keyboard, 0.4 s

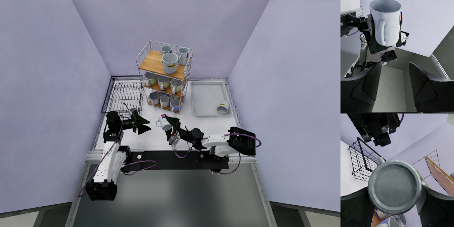R -40 689 337, -90 -29 32, 40 -84 36, 62. L -132 657 302, 97 8 23, 0 -95 31, 50. Camera 956, -1 87 50, 100 1 0

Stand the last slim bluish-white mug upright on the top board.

R> a3 r7 w5 k1 j1 x41 L> f2 s3 x1
